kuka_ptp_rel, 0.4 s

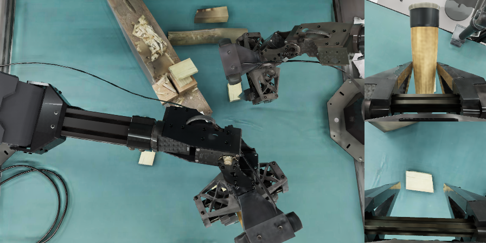R joints -23 -3 44 20 33 -49, 89 -145 69, -6 35 -93, 98 20 2, 62. L joints -11 43 -47 -29 74 61, -203 -122 186, -51 -25 -82, -38 92 -5, 32. Camera -148 1 797, 19 -1 -98, -2 -100 1

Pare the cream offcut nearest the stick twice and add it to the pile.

R: PTP_REL {A1 0.02, A2 0.12, A3 0.08, A4 0.01, A5 -0.27, A6 0.08}
R: GRIP(62.4)
L: GRIP(0.0)
